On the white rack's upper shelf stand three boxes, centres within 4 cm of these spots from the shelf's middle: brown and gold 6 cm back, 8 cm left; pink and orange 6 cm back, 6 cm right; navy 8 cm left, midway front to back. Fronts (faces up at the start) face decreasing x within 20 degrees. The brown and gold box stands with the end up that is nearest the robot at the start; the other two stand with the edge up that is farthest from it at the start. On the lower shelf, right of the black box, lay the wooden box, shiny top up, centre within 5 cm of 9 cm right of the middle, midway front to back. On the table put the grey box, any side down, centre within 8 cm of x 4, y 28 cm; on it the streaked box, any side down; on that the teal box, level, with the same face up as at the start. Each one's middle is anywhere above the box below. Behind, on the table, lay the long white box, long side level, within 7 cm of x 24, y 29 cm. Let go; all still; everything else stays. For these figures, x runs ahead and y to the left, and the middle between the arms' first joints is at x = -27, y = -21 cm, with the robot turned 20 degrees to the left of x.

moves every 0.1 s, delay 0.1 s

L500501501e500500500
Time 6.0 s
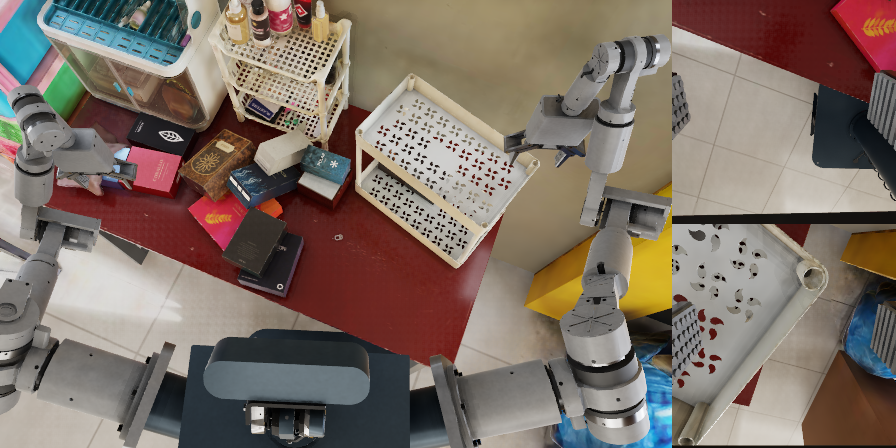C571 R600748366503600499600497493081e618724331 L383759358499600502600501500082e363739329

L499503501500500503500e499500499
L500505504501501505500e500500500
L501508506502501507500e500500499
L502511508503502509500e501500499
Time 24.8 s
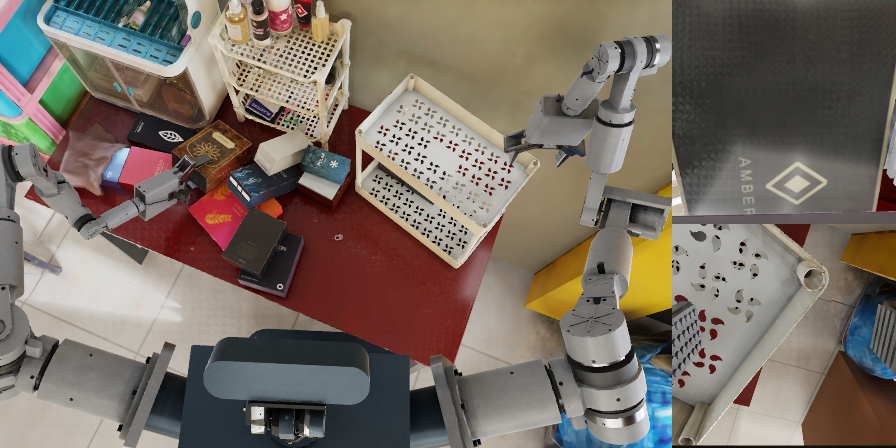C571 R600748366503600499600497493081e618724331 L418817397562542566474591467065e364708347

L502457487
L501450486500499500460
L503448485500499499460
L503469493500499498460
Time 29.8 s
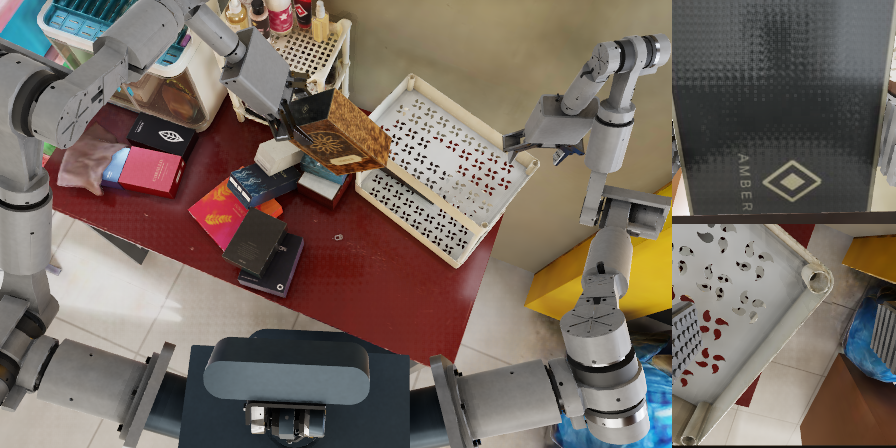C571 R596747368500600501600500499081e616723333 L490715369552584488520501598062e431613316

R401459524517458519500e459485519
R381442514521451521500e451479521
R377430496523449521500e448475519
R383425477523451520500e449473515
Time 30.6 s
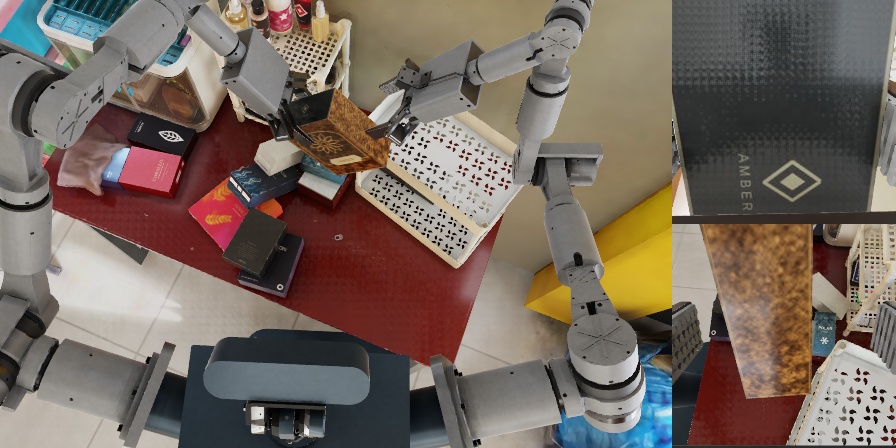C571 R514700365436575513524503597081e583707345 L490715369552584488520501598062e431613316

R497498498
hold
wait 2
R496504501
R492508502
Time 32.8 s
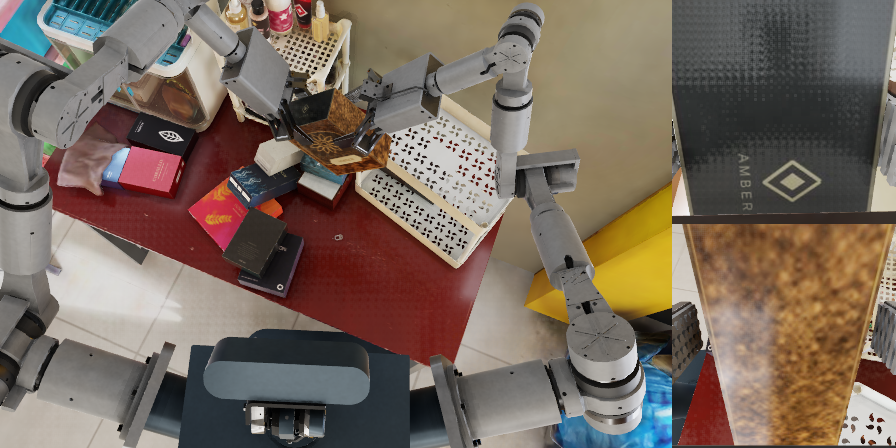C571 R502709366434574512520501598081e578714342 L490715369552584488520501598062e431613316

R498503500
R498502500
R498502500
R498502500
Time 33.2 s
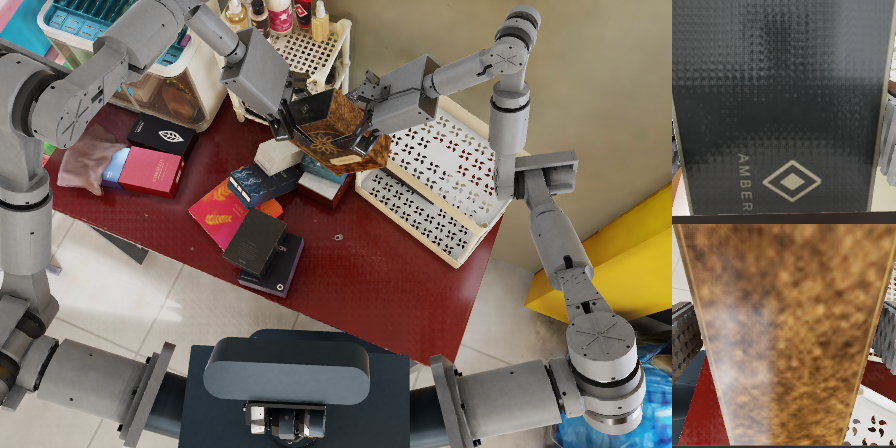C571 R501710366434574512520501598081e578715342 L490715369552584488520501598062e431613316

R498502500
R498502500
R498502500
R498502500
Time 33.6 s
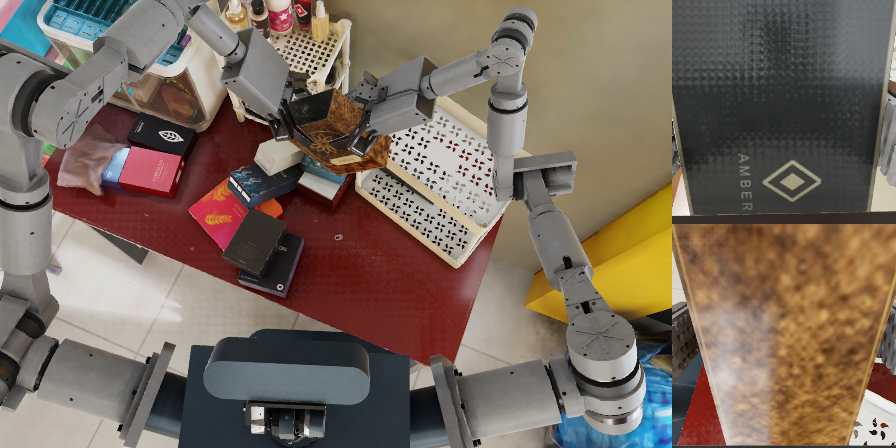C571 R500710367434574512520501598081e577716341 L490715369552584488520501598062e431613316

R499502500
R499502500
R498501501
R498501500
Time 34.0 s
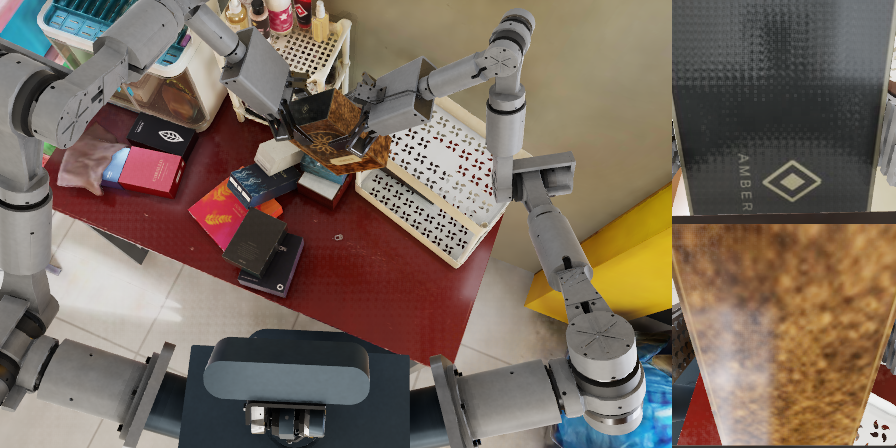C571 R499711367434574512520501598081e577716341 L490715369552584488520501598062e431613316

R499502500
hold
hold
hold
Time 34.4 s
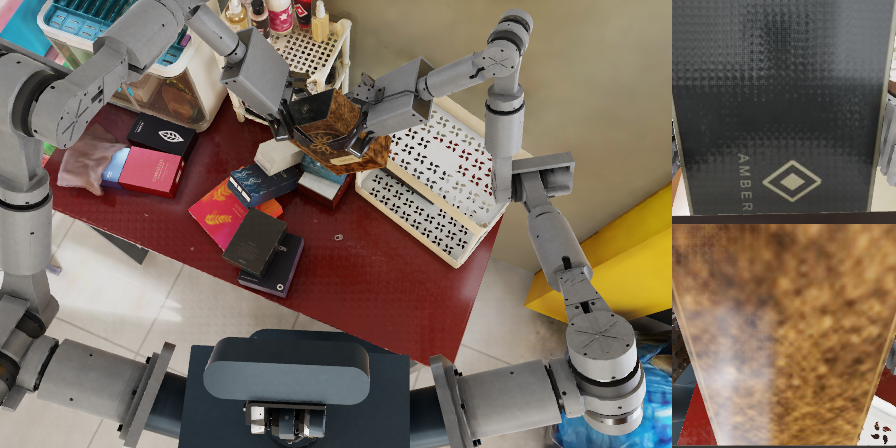C571 R499712367434574512520501598081e577717341 L490715369552584488520501598062e431613316

hold
R500500500500500500460
R500500500500500500460
R500500500500500500460
R500500500500500500460
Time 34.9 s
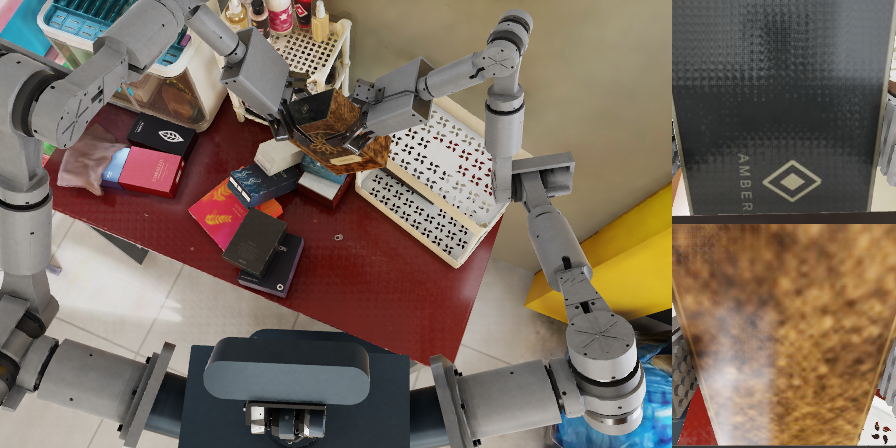C571 R499712367434574512520501598062e577717341 L490715369552584488520501598062e431613316

R500500500500500500460
R500500500500500500460
hold
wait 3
L500500500500500500520
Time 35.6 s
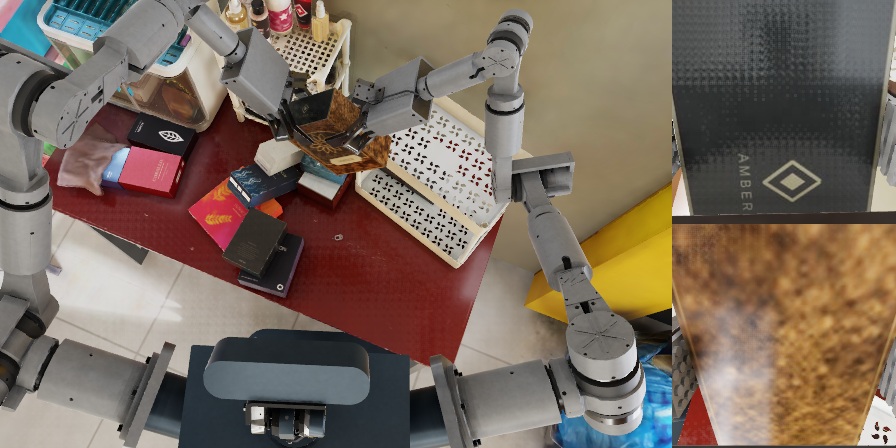C571 R499712367434574512520501598062e577717341 L490715369552584488520501598062e431613316

L500500500500500500520
L500500500500500500519
L500500500500500500510
hold
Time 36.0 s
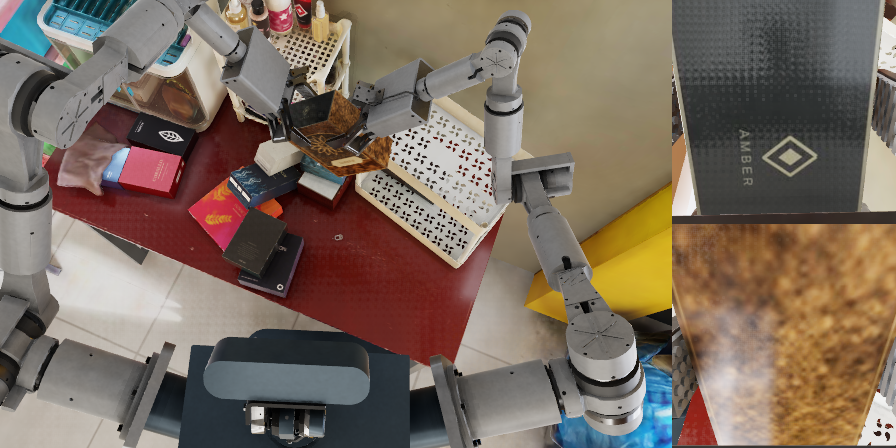C571 R499713367435575512520502598062e577717341 L490715369553584489520501598079e430613316

hold
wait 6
L487483502
L475465505
L473459507
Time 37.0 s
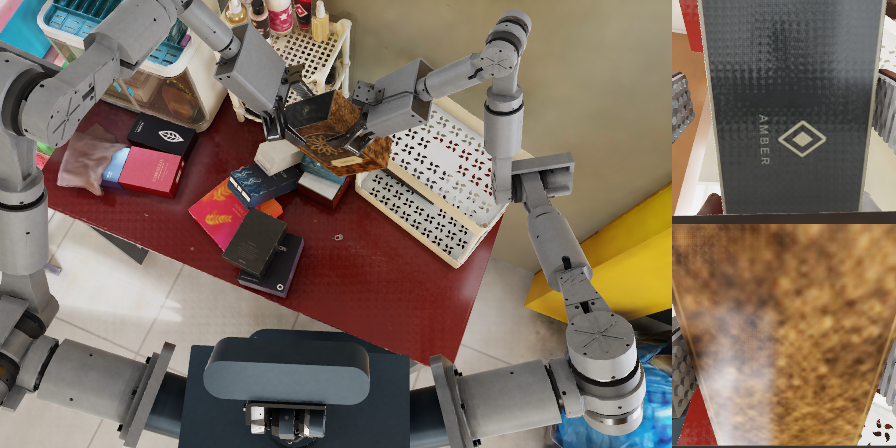C571 R499713367435575512520502598062e577717341 L487710369553584487520502598080e428611315

L473458506
L485476504
L496493502
hold
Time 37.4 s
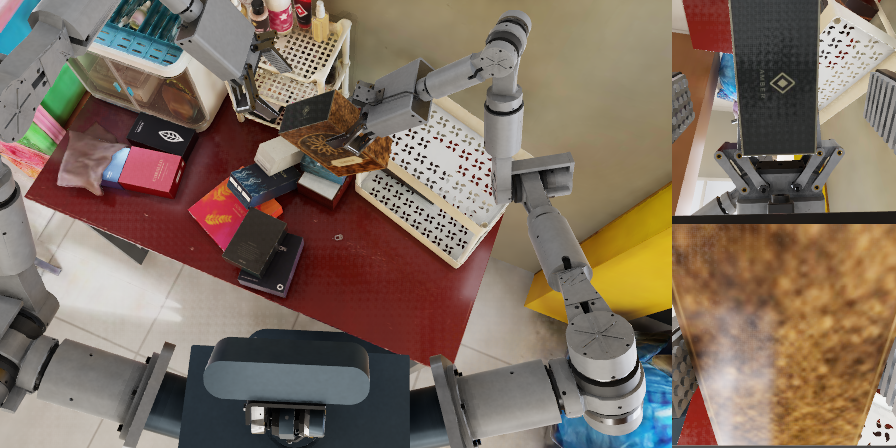C571 R499713367435575512520502598062e577717341 L478696372553584489520500598080e421606313

hold
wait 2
R500501502500500501490e502503499
R502503508499499507490e510514495
R507504516498499514490e520528488
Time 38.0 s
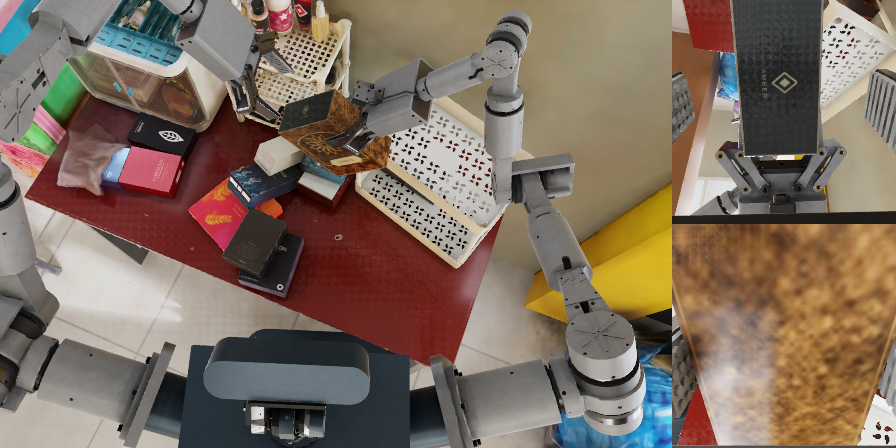C571 R499713367433573511519502598062e578719339 L478696372553584489520500598080e421606313

R516506526499502519490e529540481
R529509535501505523490e536547472
R544510543503509524490e541550464
R560513547504514522490e542546459
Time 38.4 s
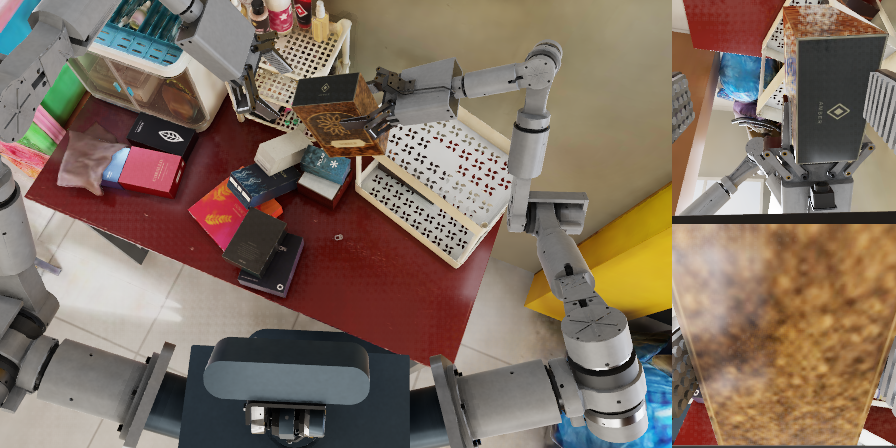C571 R507714379414549516521505598062e590735330 L478696372553584489520500598080e421606313

R573512547506518520490e542542455
R578515540507519515490e538534455
R576514531507517510490e532526459
R565512523505515507490e525518467
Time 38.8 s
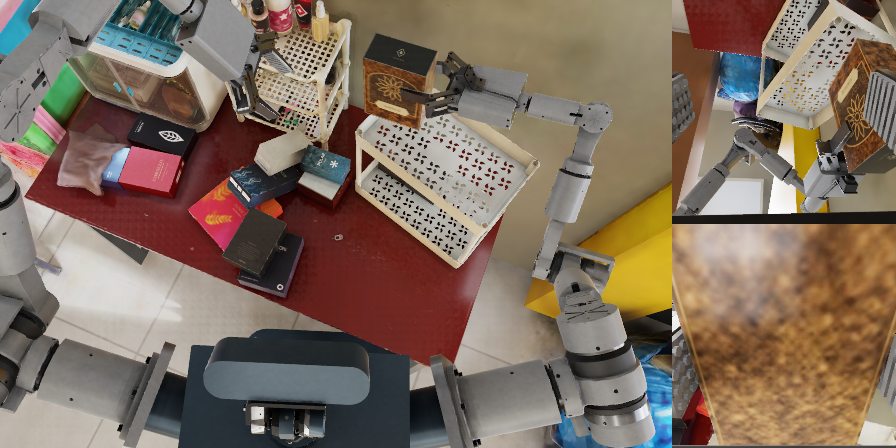C571 R538717397412521542543502590062e605751312 L478696372553584489520500598080e421606313

R539508512503509503490e514510480
R515504503501503501490e506504492
R503501500
hold
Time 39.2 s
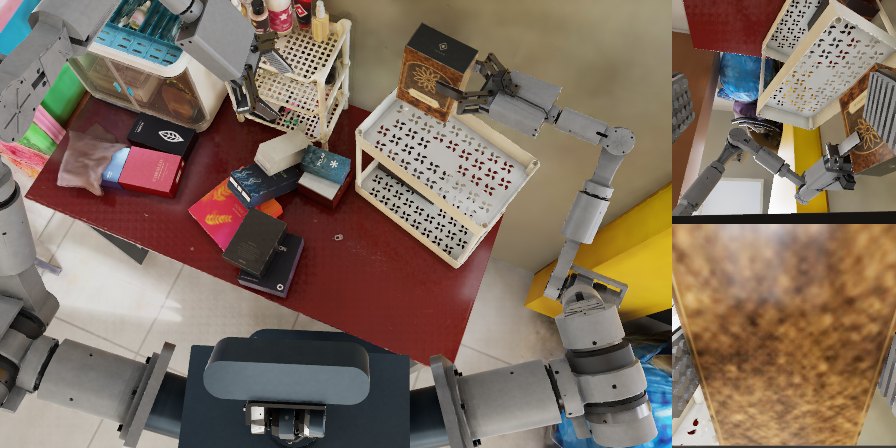C571 R552720401416515553553500585062e610755304 L478696372553584489520500598080e421606313

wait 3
R499506500
R498511501
R499514501500500499490
R499514501
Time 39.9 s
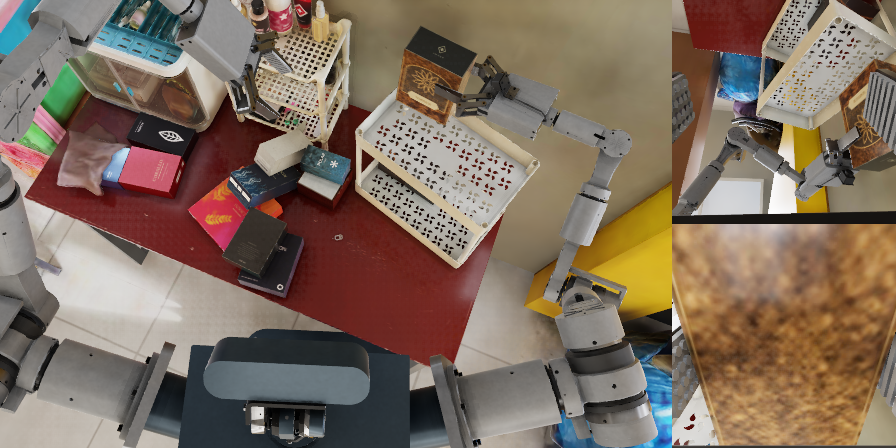C571 R552723401416515553553499585062e610756302 L478696372553584489520500598080e421606313

R499513501501501500490
R498512500
R499511500
R500509500
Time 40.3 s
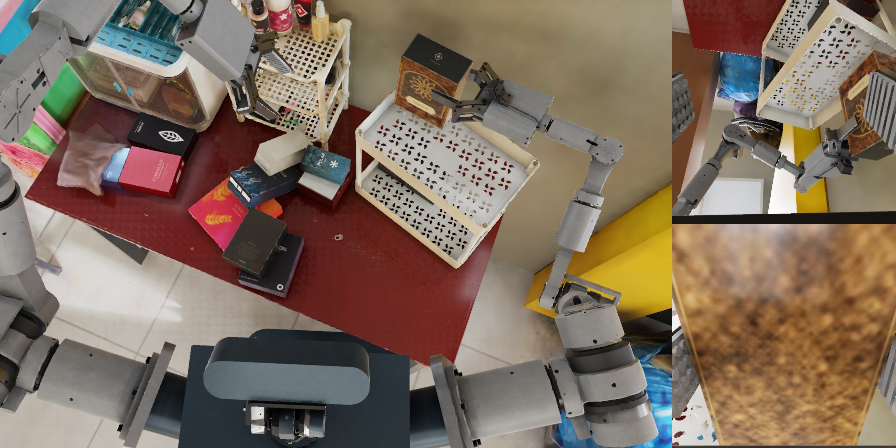C571 R551728402417515553554498584062e608758300 L478696372553584489520500598080e421606313

R500509500
R499508500
R500507500
R500506500
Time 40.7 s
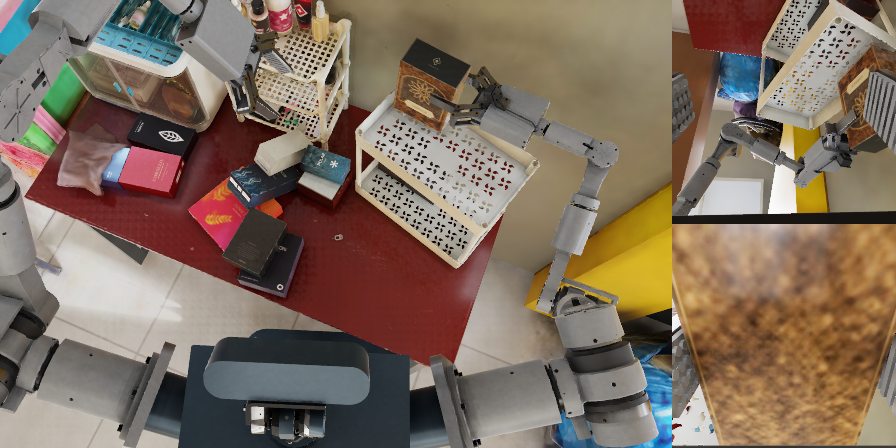C571 R551732402417515553554498584062e607759298 L478696372553584489520500598080e421606313

R500506500
R500505500
R500505500
R500504500
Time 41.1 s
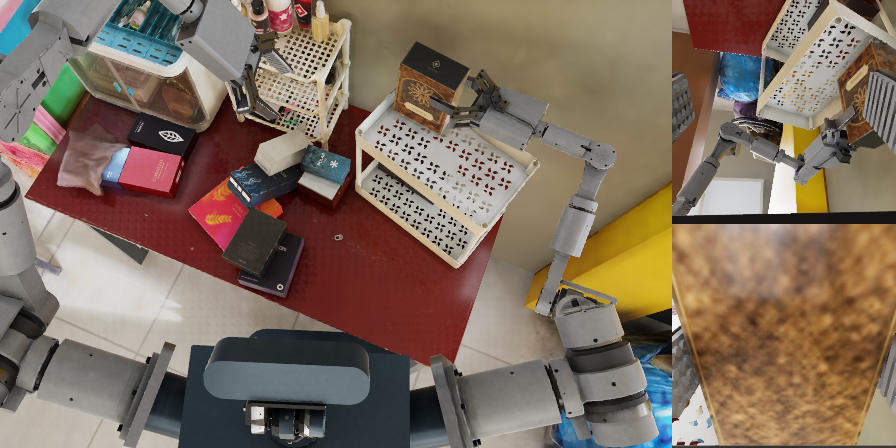C571 R551734402417515553554498584062e607760297 L478696372553584489520500598080e421606313

R499504499
R499503499
R500503500
R500503500
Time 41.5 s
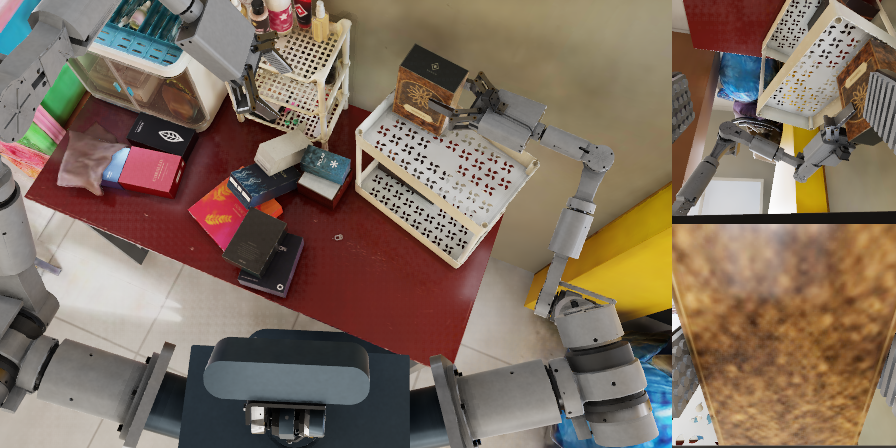C571 R551735402417515553554498584062e606760297 L478696372553584489520500598080e421606313

R500503500
R500502500
R500502500
R500502500
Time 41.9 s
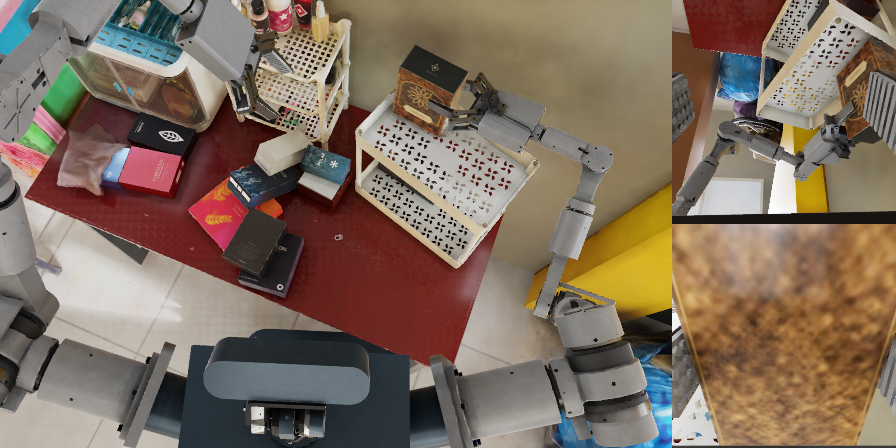C571 R551736402417515553554498584062e606760296 L478696372553584489520500598080e421606313

R500503500
R500503500
R500502500
R500502500
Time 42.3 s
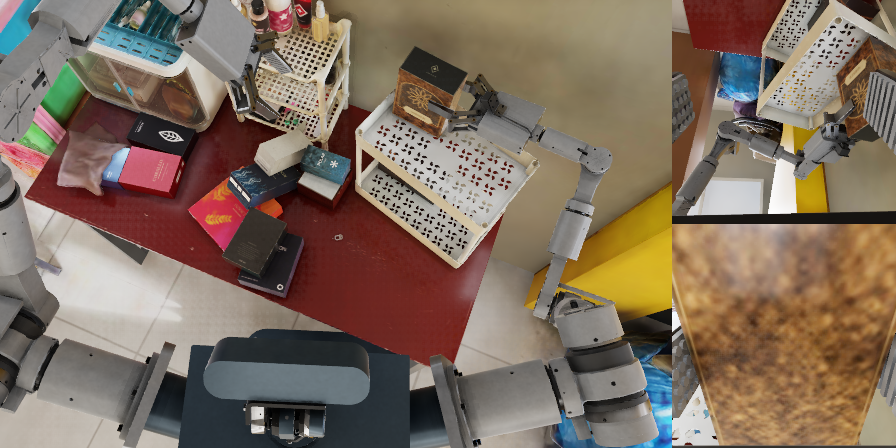C571 R551738402417515553554498584062e606761296 L478696372553584489520500598080e421606313

R500503499
R500502499
hold
hold
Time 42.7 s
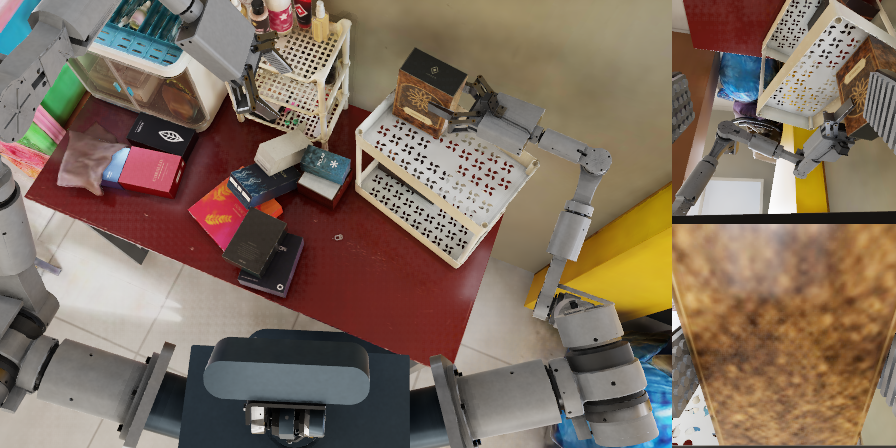C571 R551738402417515553554498584062e606761295 L478696372553584489520500598080e421606313

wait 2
R500500500500500500515
R500500500500500500515
R500500500500500500514
R500501500500500500508
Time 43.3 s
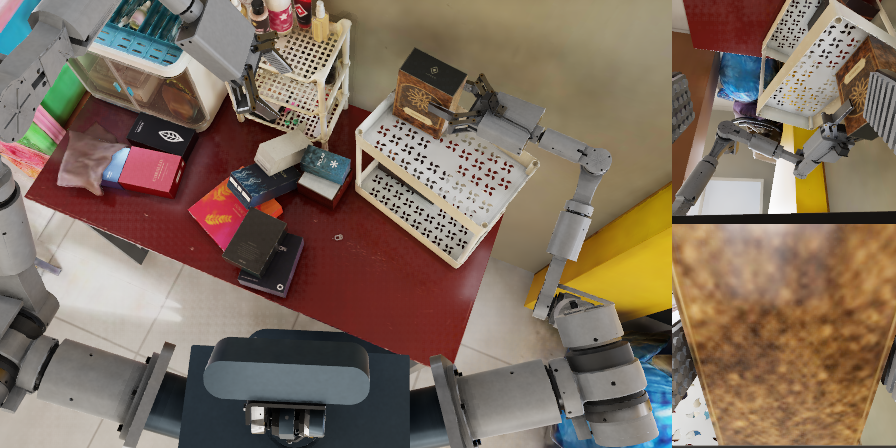C571 R551737402417514553554498584071e606761295 L478696372553584489520500598080e421606313

hold
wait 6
R513486492
R527471485
R533467483
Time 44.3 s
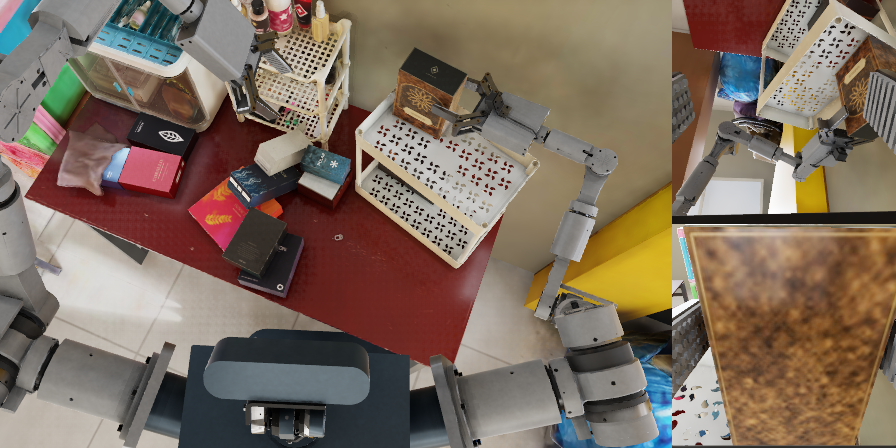C571 R554733399416513553553498585074e608760295 L478696372553584489520500598080e421606313

R532468482
R523465480
R514462479
R503461476
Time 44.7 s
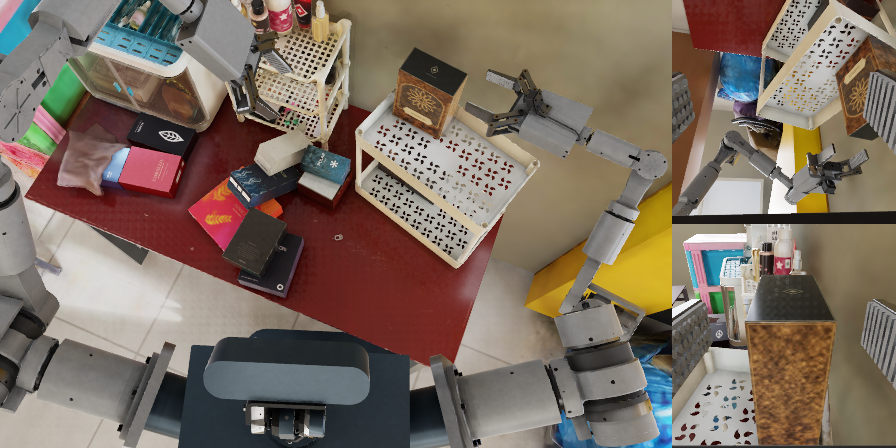C571 R565718390417513554554498584074e619757296 L478696372553584489520500598080e421606313

R495460475
R492460475
R492460475
R495477487
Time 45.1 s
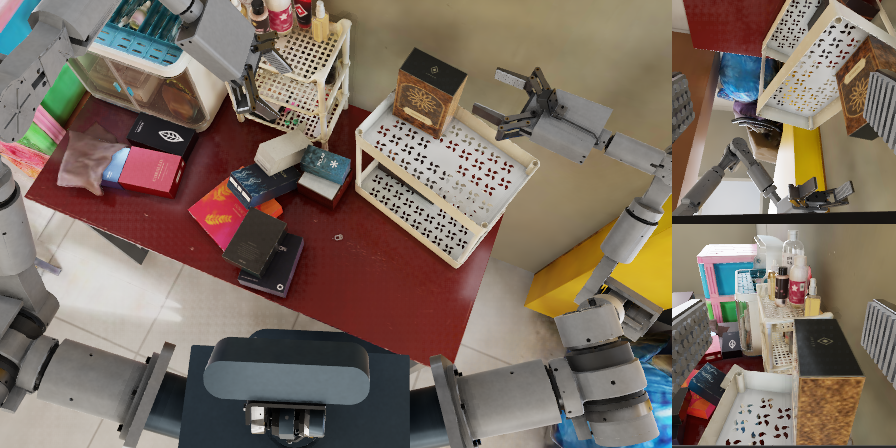C571 R563701380417513554554499584074e625753299 L478696372553584489520500598080e421606313

R499495498
hold
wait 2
L501504503500499501500e502502502
L503516512500495501500e505507507
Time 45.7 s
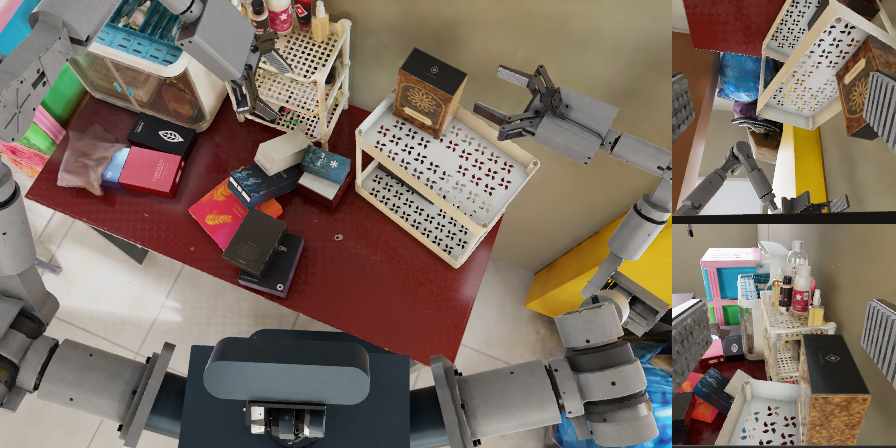C571 R562696377417513554554497584074e627750301 L478696372553584489519501598080e421607314

L504533523499490501500e508513514
L503549531498485503500e510521521
L502563536498481504500e513526524
L499572537498479504500e514532526
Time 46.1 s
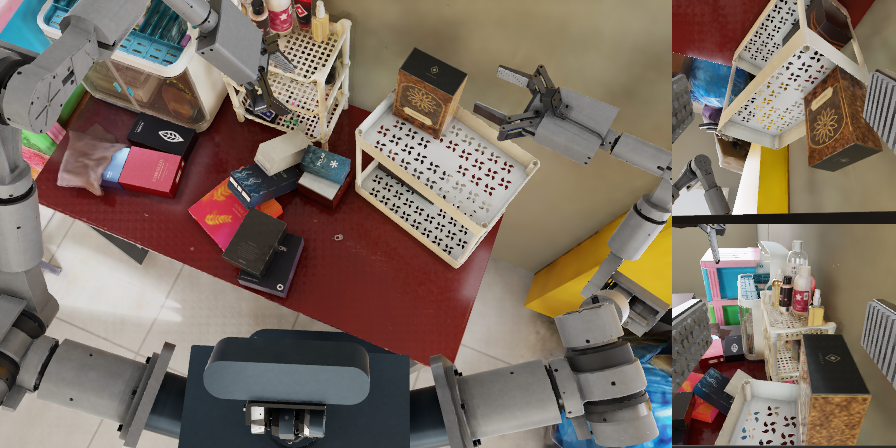C571 R562696377417513554554498584074e627750301 L480712384552585498501501600080e425613320

L494580535498477504500e514537528
L489586532498476504500e513541528
L484586525498477505500e512543526
L480585518498478505500e511544524
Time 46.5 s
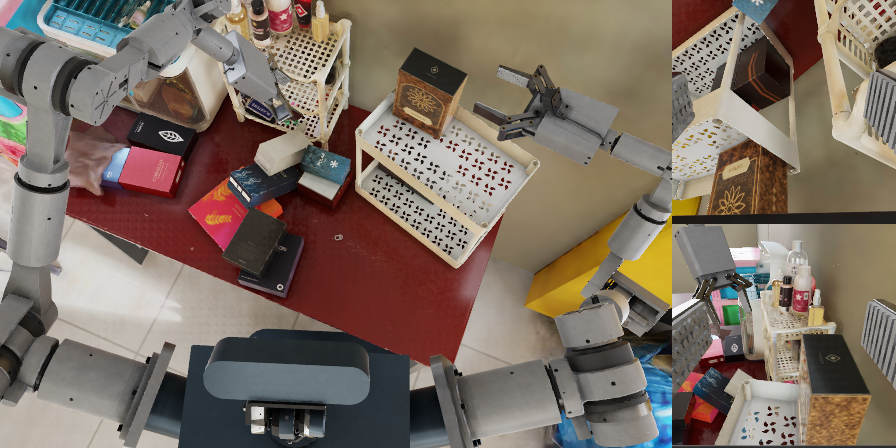C571 R562696377417513554554498584074e627750301 L478746400545588515466502594080e431628330

L479578511498480504500e509542520
L478569506499481504500e508538516
L480558501499485504500e506532512
L484541498499490503500e504524508
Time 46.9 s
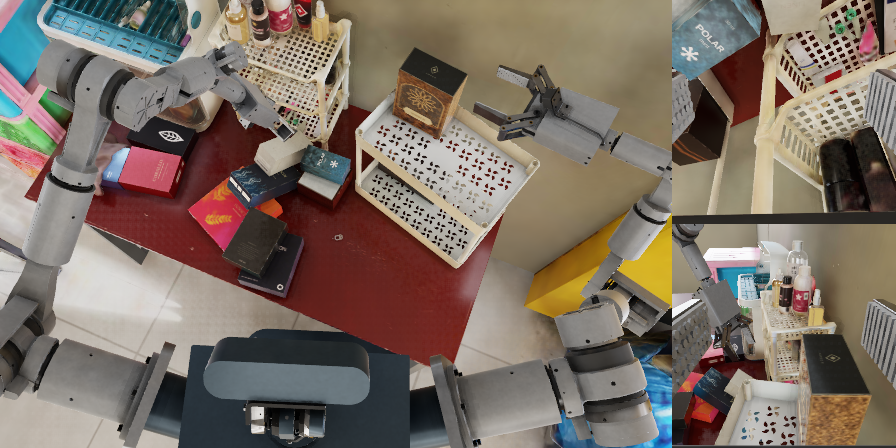C571 R562696377417513554554497584074e627750301 L469776406533591526439500580080e435644338

L491524498500494501500e502514504
L497510498e501505501
L499502499
hold
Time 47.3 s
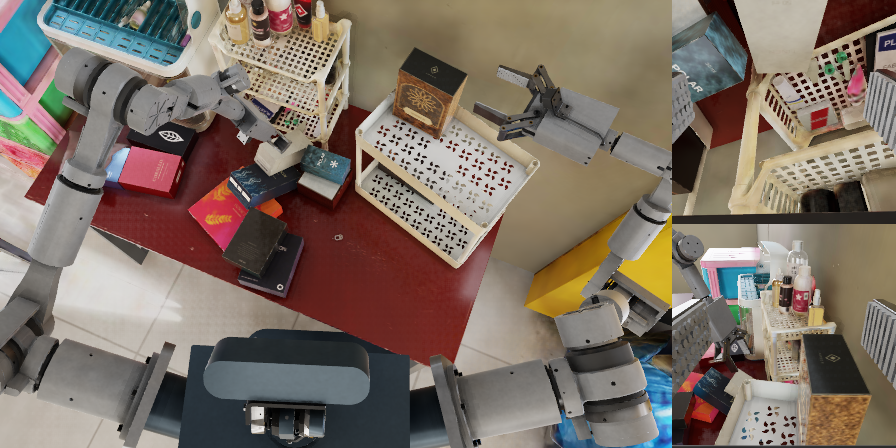C571 R562696377417513554554497584074e627750301 L465786405529592527433499574080e436651340

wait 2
L500506500
L499512500
L498514499
L498514499500499499500
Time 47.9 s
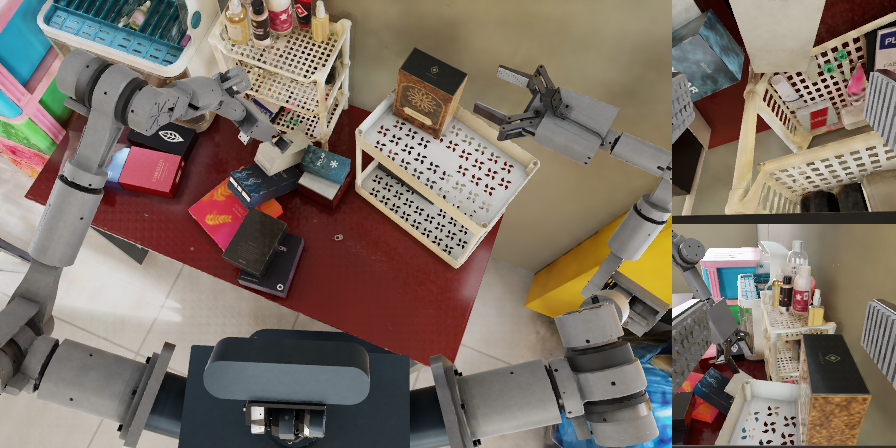C571 R562696377417513554554497584074e627750301 L465788405529591528433498575080e435653341

L497515499
L498514499
L499509499
L499509499
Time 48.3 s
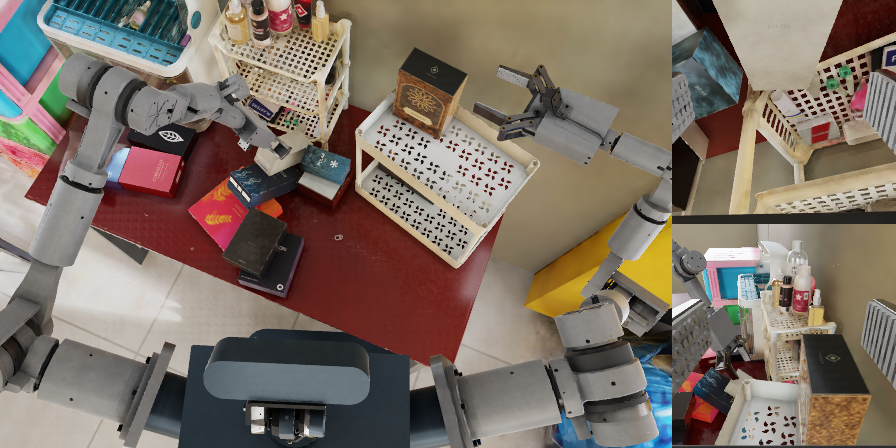C571 R562696377417513554554497584074e627750301 L464794405530591528433499574080e434657343

L499512500
L499515499
L499515499
L499513499501500500500
